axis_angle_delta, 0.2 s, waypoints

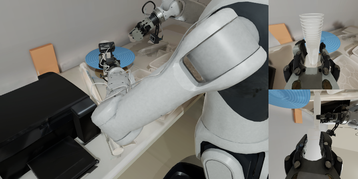R 528 -134 283, 43 74 -52, -86 50 0, 41. L 583 8 197, 87 -50 0, -50 -87 0, 44. Camera -93 616 664, 51 -62 -59, -78 -63 0

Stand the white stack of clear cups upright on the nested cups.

right position: 0.0 0.0 0.0; rotation: 0.94 -0.15 0.30 0.1; gripper: 3.4
left position: -0.1 -0.1 -0.8; rotation: 0.53 0.77 -0.36 0.3; gripper: 3.0
